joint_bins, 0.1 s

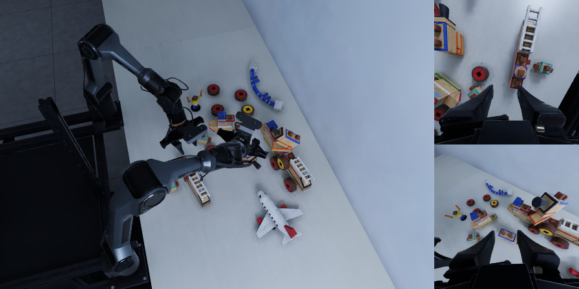R joints 21 110 -79 51 33 -61, 444 -50 184, 44 60 -67, 72 -68 -14, 45. L joints -44 104 -65 -10 42 29, 260 21 105, 14 -23 -96, -91 -41 -3, 49. Camera 180 -662 1129, 15 54 -83, 97 -26 0

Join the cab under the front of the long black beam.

128 128 128 128 128 128 116 125 132 125 125 127 133 125
